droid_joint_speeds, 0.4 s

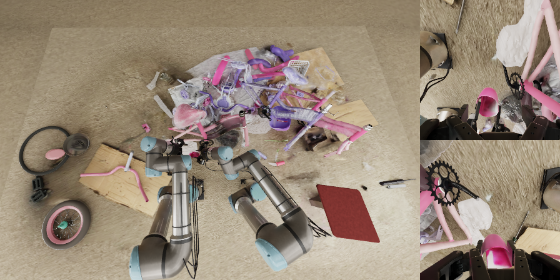R joints 116 -109 133 -137 -63 -47, 255 177 234, 12 56 -82, -98 20 0, 44. L joints 93 -121 124 -92 -121 91, 265 239 283, 1 -51 -86, 100 4 -2, 87. Camera 94 113 1248, 25 -3 -97, -3 -100 2

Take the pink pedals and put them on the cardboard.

[0.00, 0.00, 0.00, 0.00, 0.00, 0.00, 0.95, 0.00, 0.00, 0.00, -0.01, 0.00, -0.01, 0.01]
